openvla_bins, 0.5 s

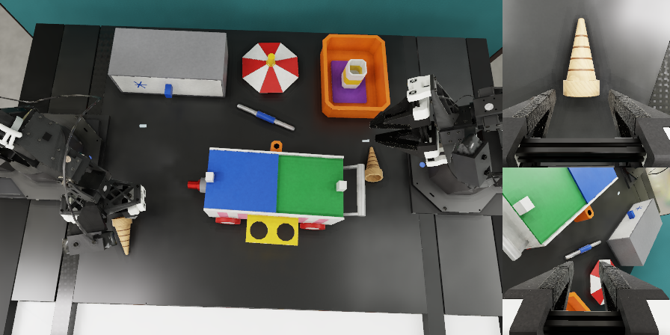R 220 -62 598, -82 13 55, -48 -68 -56, 28. L -284 106 746, 2 51 86, -99 14 -5, 55. Camera 791, 1 -26 -97

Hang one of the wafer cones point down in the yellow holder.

128 128 128 128 128 128 124 130 134 136 128 128 128 240
